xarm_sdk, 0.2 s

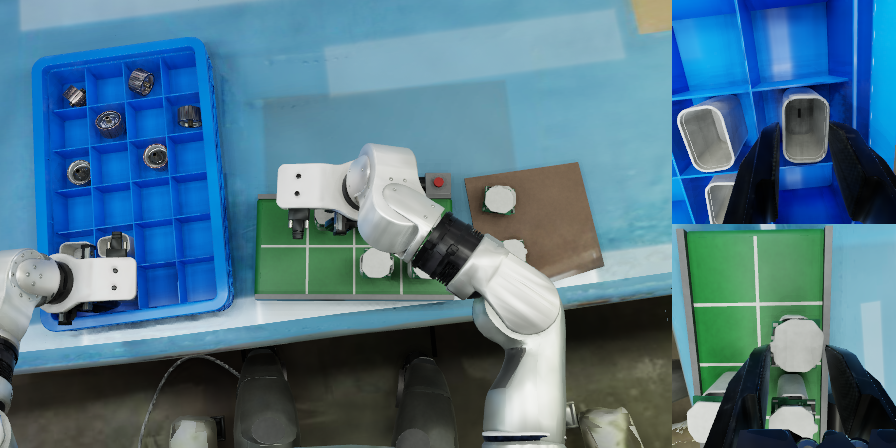R 326 24 94, -1 34 -94, 100 0 -1, 36. L 225 305 47, 1 -25 -97, -100 -6 0, 29. Camera 159 -10 859, 19 4 -98, 2 -100 -3
right.set_servo_cartesian([325.5, 24.0, 93.9, -179.5, -19.6, 89.7])
right.set_gripper_position(364)
left.set_servo_cartesian([225.1, 305.2, 46.6, 179.7, -14.5, -86.4])
left.set_gripper_position(294)

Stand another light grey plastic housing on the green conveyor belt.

right.set_servo_cartesian([325.3, 24.1, 95.6, -179.4, -19.7, 89.7])
right.set_gripper_position(464)
left.set_servo_cartesian([225.0, 305.2, 46.7, 179.8, -14.6, -86.3])
left.set_gripper_position(183)
